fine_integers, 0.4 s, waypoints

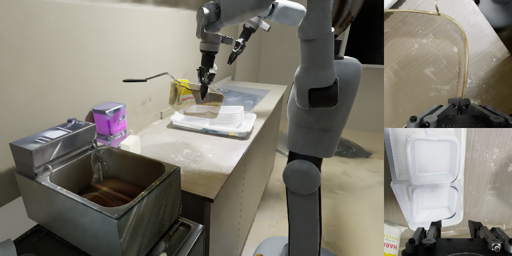R 423 -193 509, 41 21 -89, -4 98 21, 40. L 404 194 418, 10 3 -99, -80 60 -7, 3. Camera 10 1097 685, 41 -83 -37, -90 -44 0
42345,-19291,50875,116,26989,2989,3953,40425,19402,41818,-13660,27116,-338,250

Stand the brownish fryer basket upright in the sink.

42587,-13952,50378,-2071,26570,2742,3844,41226,15192,41532,-9620,28465,-309,0
